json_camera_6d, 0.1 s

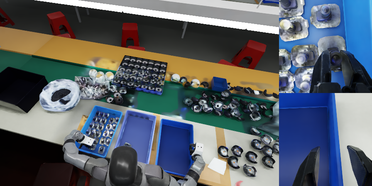R 386 386 1023, 14 -24 96, 98 19 -9, 37. L -350 384 1036, 38 69 62, -38 72 -58, 15. Camera 1120, 3 -62 -79
{"right": {"position": [0.386, 0.386, 1.023], "rotation": [0.165, -0.951, -0.260, 0.976, 0.195, -0.093], "gripper": 0.037}, "left": {"position": [-0.350, 0.384, 1.036], "rotation": [0.847, 0.013, -0.531, -0.376, 0.720, -0.583], "gripper": 0.015}}

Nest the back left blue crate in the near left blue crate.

{"right": {"position": [0.388, 0.386, 1.024], "rotation": [0.158, -0.954, -0.256, 0.978, 0.187, -0.095], "gripper": 0.038}, "left": {"position": [-0.354, 0.390, 1.038], "rotation": [0.857, 0.006, -0.516, -0.361, 0.722, -0.590], "gripper": 0.000}}
